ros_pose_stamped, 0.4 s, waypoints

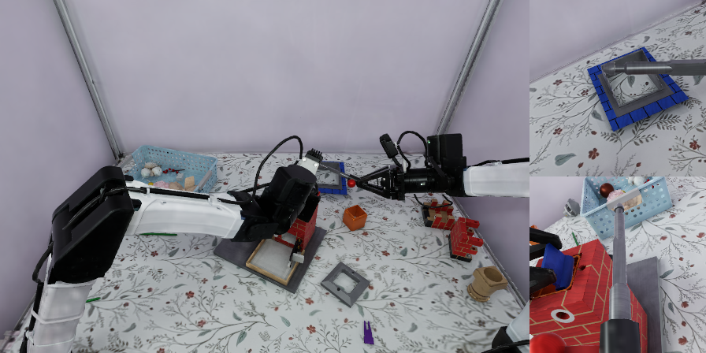R 385 -211 185, 25 93 -27, 85 -34 -41, 18. L 367 -64 188, 87 -36 -34, -45 -87 -21, 36. Camera -184 17 678, 77 1 -64, 1 -100 -1
right_pose: {position: {x: 0.3853, y: -0.2108, z: 0.1847}, orientation: {x: -0.721, y: -0.336, z: -0.388, w: 0.466}}
right_gripper: {position: 0.0181}
left_pose: {position: {x: 0.3671, y: -0.0643, z: 0.1880}, orientation: {x: 0.778, y: -0.250, z: 0.574, w: 0.049}}
left_gripper: {position: 0.0356}

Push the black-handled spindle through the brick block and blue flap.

right_pose: {position: {x: 0.3846, y: -0.2105, z: 0.1849}, orientation: {x: -0.720, y: -0.338, z: -0.388, w: 0.465}}
right_gripper: {position: 0.0047}
left_pose: {position: {x: 0.3696, y: -0.0619, z: 0.1820}, orientation: {x: 0.790, y: -0.224, z: 0.561, w: 0.105}}
left_gripper: {position: 0.0234}
